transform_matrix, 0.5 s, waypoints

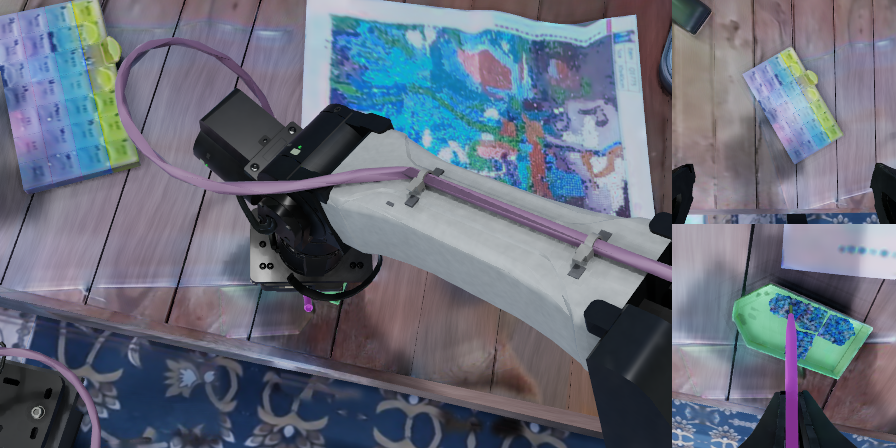R 178 22 63, 0 2 -100, 25 -97 -2, 6. L 276 353 317, 45 -1 -89, 1 -100 2, 90. Camera -5 5 717, 34 0 -94, 21 -97 8
right matrix: 0.968 0.250 0.001 0.178 0.250 -0.968 0.016 0.022 0.005 -0.015 -1.000 0.063; gripper: 0.006
left matrix: 0.893 0.006 0.449 0.276 0.014 -1.000 -0.015 0.353 0.449 0.020 -0.893 0.317; gripper: 0.090

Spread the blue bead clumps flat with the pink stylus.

right matrix: 0.895 0.445 0.000 0.179 0.445 -0.895 0.006 0.021 0.003 -0.006 -1.000 0.064; gripper: 0.000
left matrix: 0.893 0.006 0.450 0.276 0.014 -1.000 -0.015 0.353 0.449 0.020 -0.893 0.317
